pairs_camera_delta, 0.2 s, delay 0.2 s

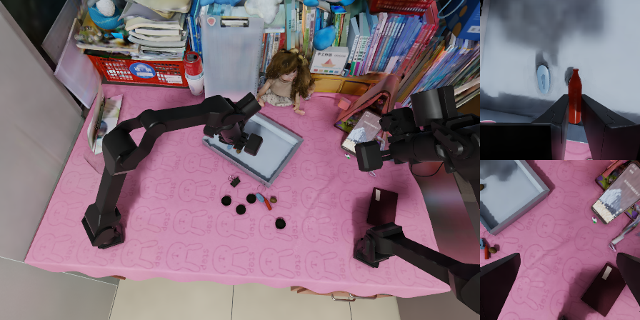R 332 -21 652, -15 2 99, 97 -21 15, 86. L -14 -56 912, 13 26 96, 89 39 -23, 8. Camera 830, 2 -50 -87

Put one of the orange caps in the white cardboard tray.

R: position x=+0 y=+0 z=+0 rotation rx=+0.0 ry=-0.1 rz=+0.0 | L: position x=-18 y=-65 z=+32 rotation rx=+4.0 ry=-2.1 rz=-5.2 grip=-6
